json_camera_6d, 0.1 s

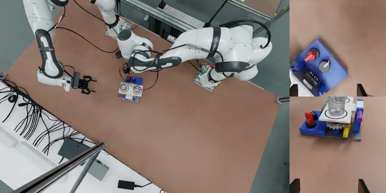R -411 -84 901, 79 13 59, -2 98 -19, 89. L -90 -207 835, 0 21 98, 77 -62 13, 89. Camera 971, -1 -19 -98
{"right": {"position": [-0.411, -0.084, 0.901], "rotation": [0.609, -0.133, -0.782, -0.024, 0.982, -0.186], "gripper": 0.089}, "left": {"position": [-0.090, -0.207, 0.835], "rotation": [-0.635, -0.755, 0.167, 0.773, -0.621, 0.133], "gripper": 0.089}}

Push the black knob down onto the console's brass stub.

{"done": true}
